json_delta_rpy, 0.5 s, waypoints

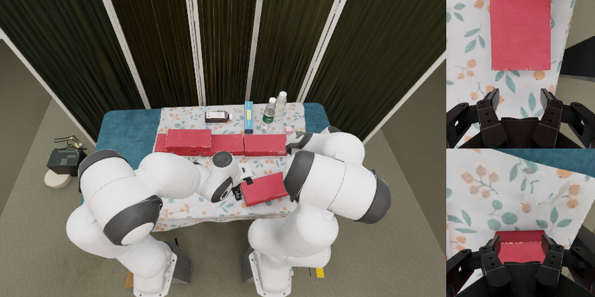R 348 -404 94, -7 19 -98, -97 -26 1, 60. L 271 -109 103, 5 -20 -98, -97 -25 0, 59. Camera -142 -38 1136, 53 -1 -85, -1 -100 0

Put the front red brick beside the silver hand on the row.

{"right": {"position": {"x": -0.1, "y": 4.4, "z": -70.3}, "rotation": {"roll": 0.4, "pitch": -0.7, "yaw": 0.2}}, "left": {"position": {"x": -0.5, "y": -10.6, "z": -77.8}, "rotation": {"roll": 0.5, "pitch": -0.1, "yaw": 0.9}}}
